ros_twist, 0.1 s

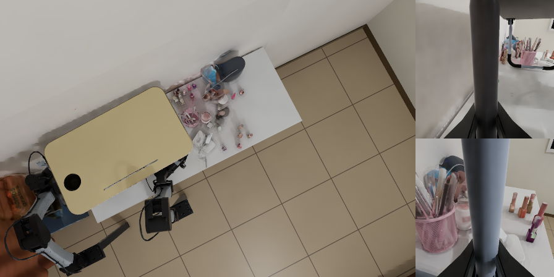R 263 -482 126, 34 -94 -9, -94 -35 7, 15. L 494 36 133, 33 -94 2, -94 -33 9, 15. Camera 161 -524 1466, 8 -5 -100, -44 -90 1

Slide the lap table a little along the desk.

right_twist: {linear: {x: -0.010, y: 0.020, z: 0.029}, angular: {x: 0.13, y: 0.00, z: 0.01}}
right_gripper: {position: 0.000}
left_twist: {linear: {x: -0.016, y: 0.020, z: -0.005}, angular: {x: -0.01, y: 0.12, z: -0.02}}
left_gripper: {position: 0.000}
